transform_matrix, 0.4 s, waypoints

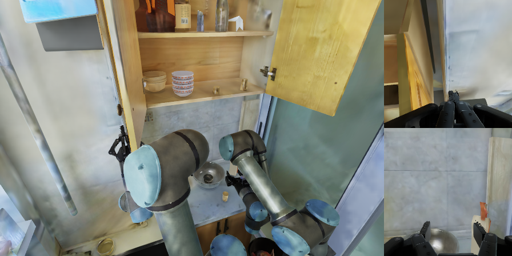R 443 -95 274, 98 -17 -9, -17 -99 0, 66. L 377 468 719, 64 6 76, -9 100 0, 1. Camera -269 436 1055, 82 -31 -49, -35 -94 0
right matrix: 0.087 -0.171 0.981 0.443 -0.010 -0.985 -0.170 -0.095 0.996 0.005 -0.087 0.274; gripper: 0.066
left matrix: 0.759 -0.092 0.645 0.377 0.068 0.996 0.061 0.468 -0.648 -0.002 0.762 0.719; gripper: 0.001

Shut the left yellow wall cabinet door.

right matrix: 0.088 -0.169 0.982 0.440 -0.011 -0.986 -0.169 -0.093 0.996 0.004 -0.088 0.259
left matrix: 0.760 -0.092 0.644 0.372 0.070 0.996 0.061 0.451 -0.647 -0.001 0.763 0.726; gripper: 0.000
